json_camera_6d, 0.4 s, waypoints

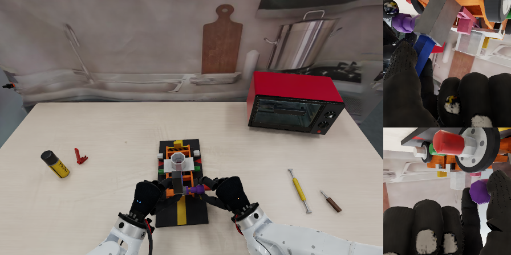R 30 193 647, -88 19 44, 10 97 -22, 21, tips -2 -137 192, 3 -170 186, -4 -127 90, 6 -125 86, 10 -127 69. L -32 182 600, 85 11 51, -9 -93 35, 10, tips -15 149 186, -14 161 176, -11 134 94, -1 132 79, 10 126 67. Camera 699, -2 -68 -73
{"right": {"position": [0.030, 0.193, 0.647], "rotation": [0.471, 0.152, 0.869, 0.099, 0.970, -0.223], "gripper": 0.021, "thumb": [-0.002, -0.137, 0.192], "index": [0.003, -0.170, 0.186], "middle": [-0.004, -0.127, 0.090], "ring": [0.006, -0.125, 0.086], "little": [0.010, -0.127, 0.069]}, "left": {"position": [-0.032, 0.182, 0.600], "rotation": [-0.513, 0.343, 0.787, -0.087, -0.933, 0.350], "gripper": 0.010, "thumb": [-0.015, 0.149, 0.186], "index": [-0.014, 0.161, 0.176], "middle": [-0.011, 0.134, 0.094], "ring": [-0.001, 0.132, 0.079], "little": [0.010, 0.126, 0.067]}}

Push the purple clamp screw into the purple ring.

{"right": {"position": [0.025, 0.193, 0.647], "rotation": [0.473, 0.147, 0.869, 0.109, 0.969, -0.223], "gripper": 0.000, "thumb": [-0.003, -0.137, 0.192], "index": [0.003, -0.171, 0.186], "middle": [-0.004, -0.127, 0.090], "ring": [0.006, -0.125, 0.086], "little": [0.010, -0.127, 0.069]}, "left": {"position": [-0.032, 0.182, 0.600], "rotation": [-0.514, 0.343, 0.786, -0.088, -0.933, 0.350], "gripper": 0.000, "thumb": [-0.015, 0.150, 0.186], "index": [-0.014, 0.161, 0.176], "middle": [-0.011, 0.134, 0.094], "ring": [-0.001, 0.132, 0.079], "little": [0.010, 0.126, 0.067]}}
